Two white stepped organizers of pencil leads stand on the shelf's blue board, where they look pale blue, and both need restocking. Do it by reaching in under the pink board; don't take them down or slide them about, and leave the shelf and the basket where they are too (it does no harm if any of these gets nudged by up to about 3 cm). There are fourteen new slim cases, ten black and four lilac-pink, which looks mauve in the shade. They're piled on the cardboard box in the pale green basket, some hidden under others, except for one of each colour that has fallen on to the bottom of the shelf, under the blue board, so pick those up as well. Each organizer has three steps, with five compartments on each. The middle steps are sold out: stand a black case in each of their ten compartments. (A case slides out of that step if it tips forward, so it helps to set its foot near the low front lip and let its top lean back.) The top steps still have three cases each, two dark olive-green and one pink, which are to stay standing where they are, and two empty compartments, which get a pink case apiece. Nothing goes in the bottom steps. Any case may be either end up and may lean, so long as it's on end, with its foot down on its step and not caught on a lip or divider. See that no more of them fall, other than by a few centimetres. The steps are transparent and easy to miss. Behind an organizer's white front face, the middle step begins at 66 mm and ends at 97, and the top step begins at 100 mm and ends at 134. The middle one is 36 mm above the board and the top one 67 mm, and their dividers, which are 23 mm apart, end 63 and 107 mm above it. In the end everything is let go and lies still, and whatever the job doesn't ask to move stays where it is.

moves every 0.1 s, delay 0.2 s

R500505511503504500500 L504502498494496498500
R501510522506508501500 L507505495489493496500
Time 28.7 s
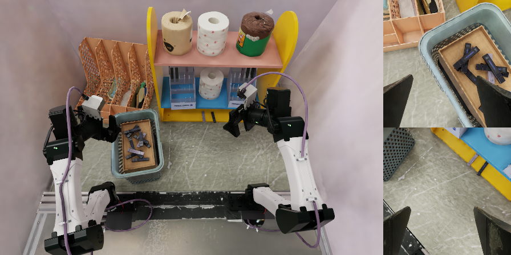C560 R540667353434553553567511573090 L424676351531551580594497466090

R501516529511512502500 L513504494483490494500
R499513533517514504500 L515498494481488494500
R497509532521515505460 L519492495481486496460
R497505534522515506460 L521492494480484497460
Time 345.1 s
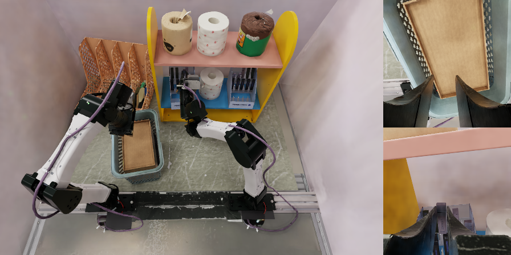C560 R494659407492456589599510513012 L441681343504592539600498495030

R499503500
R499502500
R499502500
R499502500
R499502500
R499502507500501500490
R499502513501502500490
R499502517
R498507519501503500490
R495517518
R493520517498502498490
R494518514
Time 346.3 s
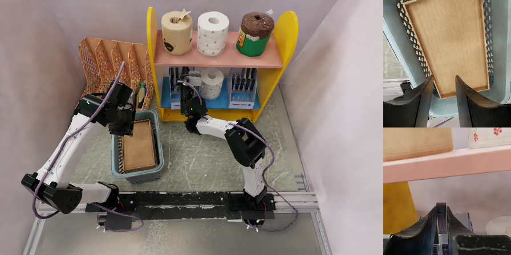C560 R495655410496453588599513512012 L441681343504592539600498495030

R497515513
R498516514
R497517512498501498490
R496517510
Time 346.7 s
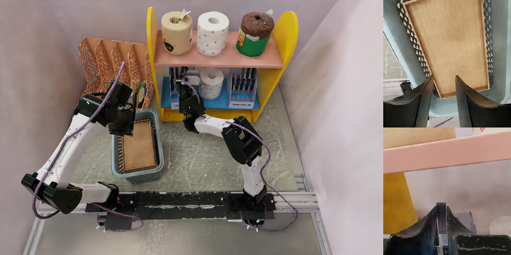C560 R494657413496454589599512511012 L441681343504592539600498495030

R495515507
R495514507
R495514507
R495514507
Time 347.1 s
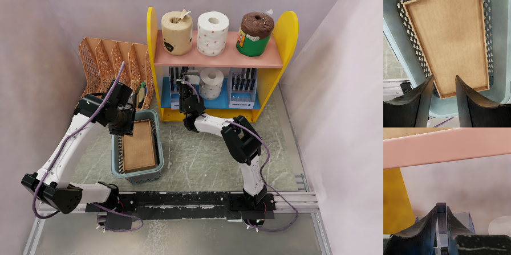C560 R494658414497454589599512510012 L441681343504592539600498495030

R496513506
R498509504
R500502501
R500498500
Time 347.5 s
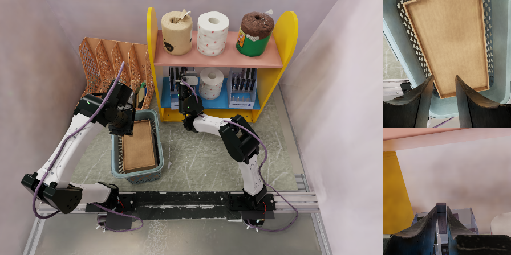C560 R493661416496455589599511510012 L441681343504592539600498495030

R500497499
R500497499
hold
hold
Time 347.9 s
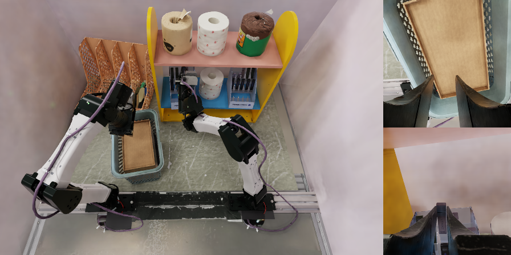C560 R493662416496456590599511510012 L441681343504592539600498495030

hold
R499506500499500499490
R498513502497500497490
R497518503494500494490
R495523504492500492490
R495525504490500491490
R496522503492500492490
R496520502492500492490
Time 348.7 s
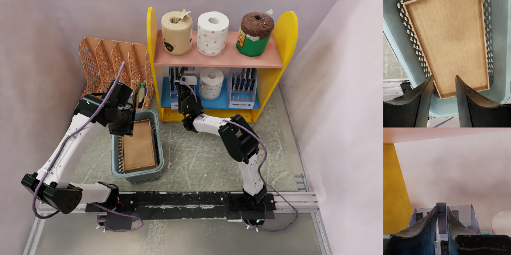C560 R492664417495458591599508510012 L441681343504592539600498495030

R497518501492500492490
R497517501491500491490
R497516500490500491490
R498511499492500493490
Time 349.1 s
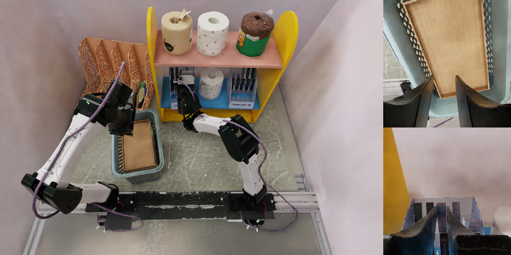C560 R491668418492465593600502509012 L441681343504592539600498495030

R499503498494500495490
R499497497495500496490
R499497497496500496490
R500498497497500497490
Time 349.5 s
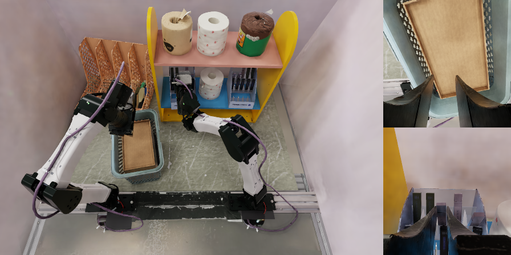C560 R490672418490471595599497510012 L441681343504592539600498495030

R500498496498500498490
R501498496
R501497496
R501498496
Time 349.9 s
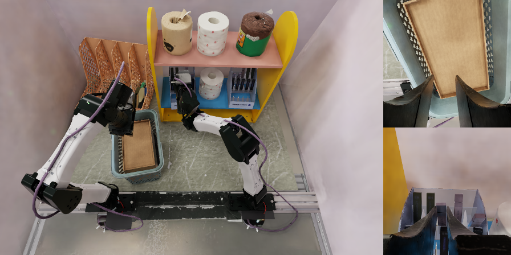C560 R490672419489473596599495510012 L441681343504592539600498495030

R501498497
R502498498
R503498498
R502498498
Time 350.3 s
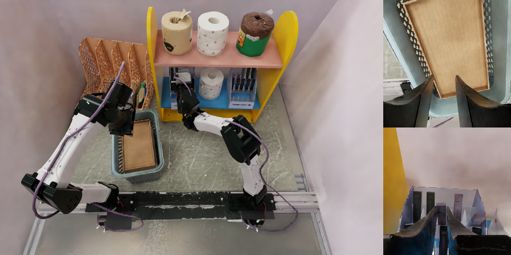C560 R490672418488475596599494510012 L441681343504592539600498495030

R502498499
R502498499
R502498499
R501498499
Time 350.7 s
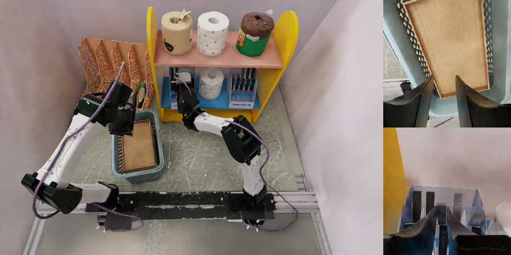C560 R490672418488475596599493510012 L441681343504592539600498495030

R501498499
R500498500
hold
R500498500
hold
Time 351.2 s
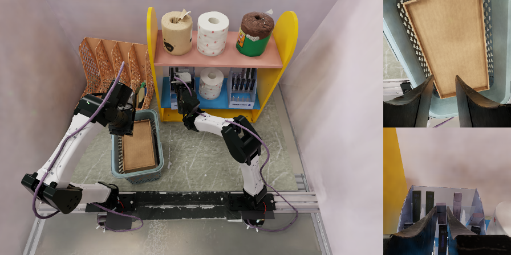C560 R490672418488475596599493510012 L441681343504592539600498495030

hold
hold
hold
hold
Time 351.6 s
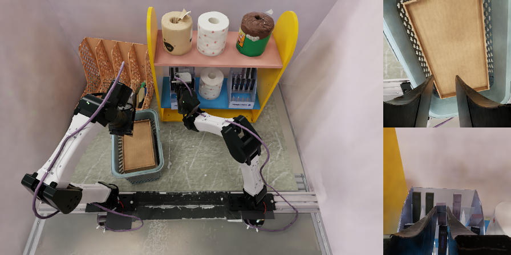C560 R491671418489474596599494510012 L441681343504592539600498495030

R500501500500500500514
R500500500500500500507
R500497500500500500506
R500494500501500501500
R501490489501499500500
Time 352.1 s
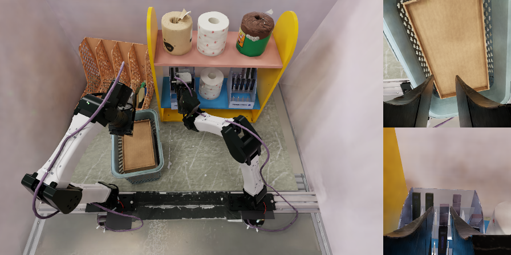C560 R491671418489474596599494510021 L441681343504592539600498495030

R502487479500498500500
R503485465500496500500
R504482456500494500500
R504486460500495500500
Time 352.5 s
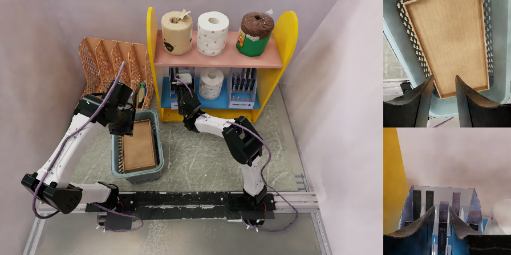C560 R491671415488475596599494511019 L441681343504592539600498495030

R504492462499495499526
R503498466499495499526
R502504468498495498519
R502502472499495498500
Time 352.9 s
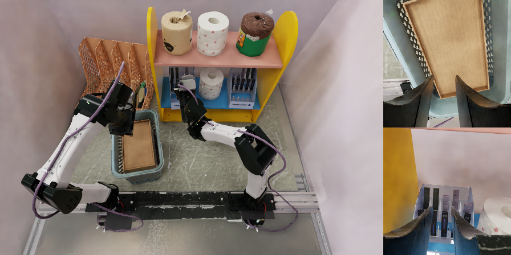C560 R493664402483473595598495517035 L441681343504592539600498495030

R501500479499496499500
R501502483499497499500
R500503486499497499500
R499506487499497498500
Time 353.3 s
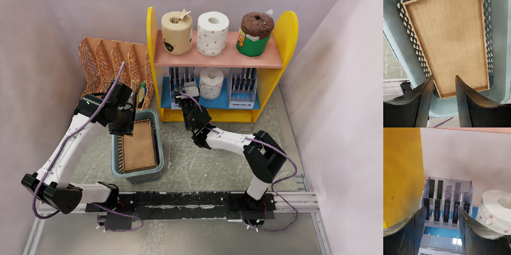C560 R494663393478474594598495521045 L441681343504592539600498495030

R500505489499498498500
R500503489
R499502490499498499500
R500503490
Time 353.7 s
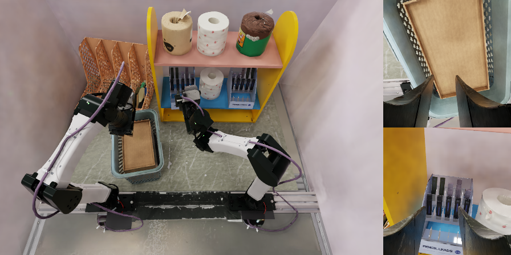C560 R494664389476474594597494523045 L441681343504592539600498495030

R500504492
R500506495
R499506498
R499507499
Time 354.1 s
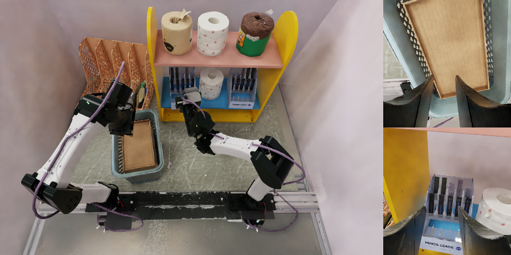C560 R494662386475473593597495525045 L441681343504592539600498495030

R499507499
R499506500
R499504500
R500503500
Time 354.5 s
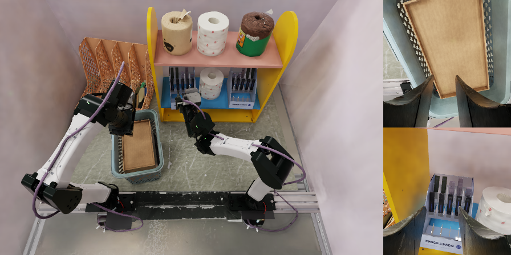C560 R494663386475474593597494525045 L441681343504592539600498495030

R500503500
R500503500
hold
hold
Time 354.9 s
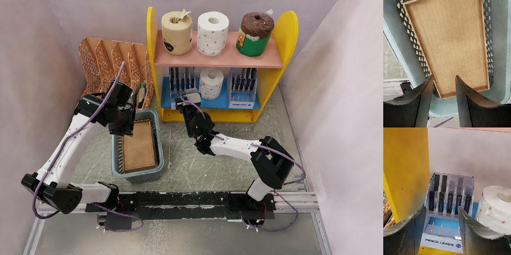C560 R494664386475474593597494525045 L441681343504592539600498495030

hold
hold
hold
hold
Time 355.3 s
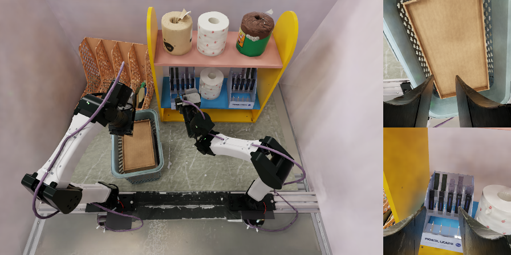C560 R494664386474475593597493525045 L441681343504592539600498495030

hold
hold
hold
hold
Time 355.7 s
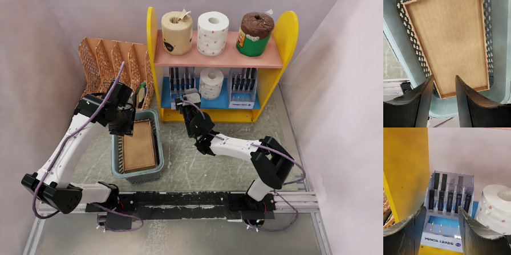C560 R494664386474475593597493525045 L441681343504592539600498495030

hold
hold
hold
hold
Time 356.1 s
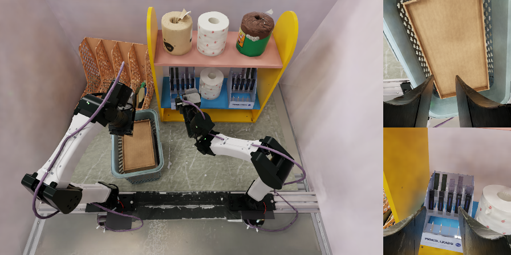C560 R494664386474475593597493525045 L441681343504592539600498495030

hold
hold
hold
hold
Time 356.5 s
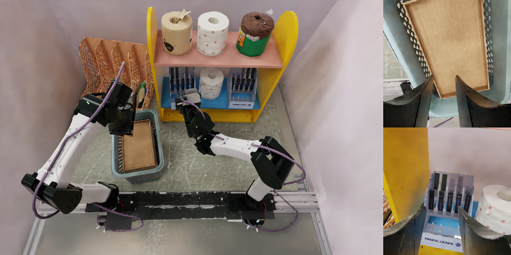C560 R494664386474475593597493525045 L441681343504592539600498495030

done
